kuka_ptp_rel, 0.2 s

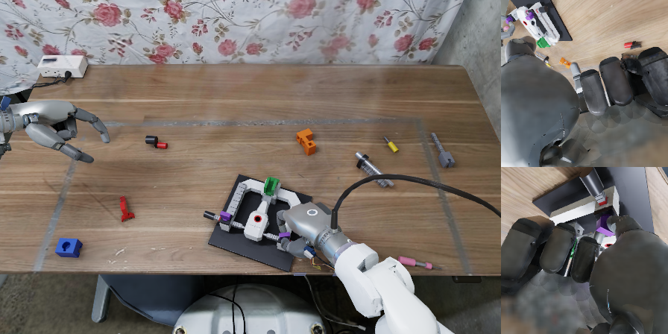R joints -82 -57 -24 -149 -55 -34 27, 352 -76 92, 12 21 -97, -99 0 -12, 7, tips -45 -145 235, -45 -160 233, -18 -133 140, 0 -134 138, 15 -145 126. L joints 45 69 5 -84 -23 -19 -59, 477 321 254, -37 -58 -73, 92 -14 -35, 58, tips -69 130 222, -70 200 222, -27 150 121, -12 153 121, 8 162 108. Camera 32 1 866, 55 -1 -84, -1 -100 0

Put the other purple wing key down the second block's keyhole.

R: PTP_REL {A1 0.04, A2 -0.12, A3 0.09, A4 -0.01, A5 0.32, A6 -0.01, A7 -0.03}
R: GRIP(0.0)
L: GRIP(60.4)
